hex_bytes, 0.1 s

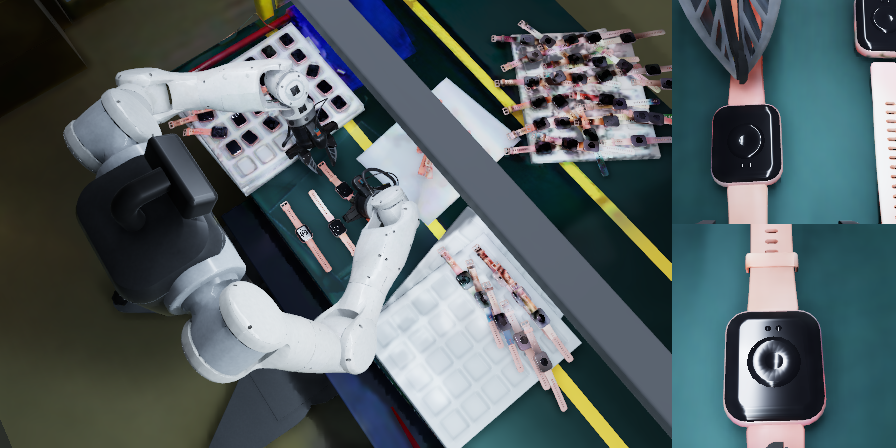R 42 1252 470, -34 83 45, 79 -1 62, 0. L -41 1197 543, 33 83 -46, -81 0 -58, 39. Camera 1278, -1 95 31, 100 1 0

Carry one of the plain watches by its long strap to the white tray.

8008008008008008007F58008008008008008007FC
